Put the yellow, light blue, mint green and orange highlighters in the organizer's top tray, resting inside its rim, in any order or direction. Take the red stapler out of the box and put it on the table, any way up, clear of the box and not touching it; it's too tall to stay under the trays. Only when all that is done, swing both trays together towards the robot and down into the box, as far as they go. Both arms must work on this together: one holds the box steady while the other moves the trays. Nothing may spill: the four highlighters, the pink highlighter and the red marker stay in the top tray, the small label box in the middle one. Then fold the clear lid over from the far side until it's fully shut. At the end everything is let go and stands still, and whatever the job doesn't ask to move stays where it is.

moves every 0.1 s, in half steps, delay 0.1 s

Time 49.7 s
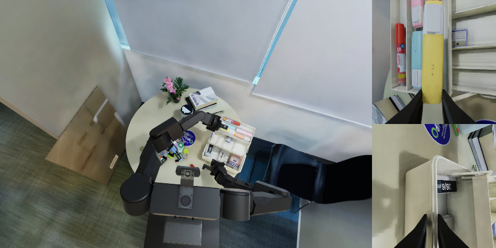C563 R547832349482560578532428562013e623773287 L558801396555582515460542418022e462754362

L491514509
L493504507
L492502505
L492502505
L494502505
L496502502
L496502502
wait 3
L498504502499500506490
L498508504499500510490
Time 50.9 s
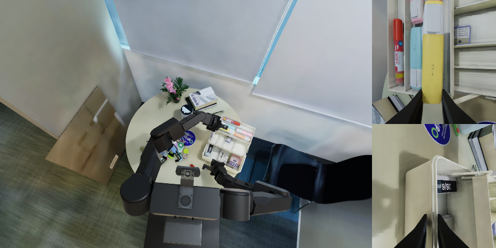C563 R547832349482560578532428562013e623773287 L557803397554583515461541418022e463753361

L500510504497500516490
L512502499498502520490
L514498501499502516490
L510500501499500512490
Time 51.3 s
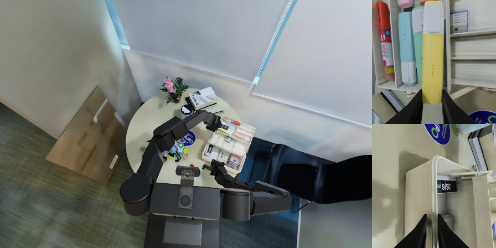C563 R547832349482560578532428562013e623773287 L556807398543589514456535417022e467751362

L502498504499500506490
L508492501
L506492501
L506492501
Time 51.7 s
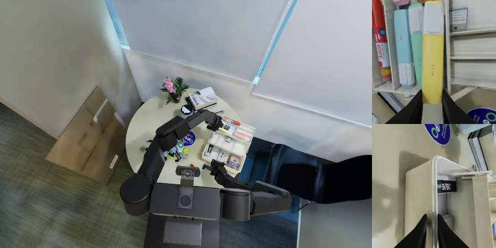C563 R547832349482560578532428562013e623773287 L556808398540591513455532416022e471749361

L506492501
L506492501
L506492499502500500514
L504494498502500500510
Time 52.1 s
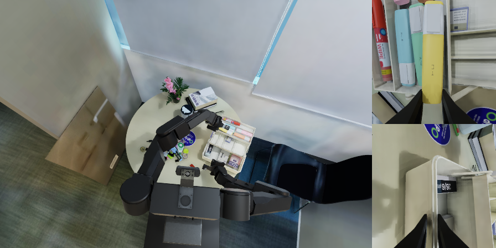C563 R547832349482560578532428562013e623773287 L556807399539591514455532417022e471748362

L505496493500502498508e500488504
L504500496e500488504
L494484505502502502500
L498466500498500496500
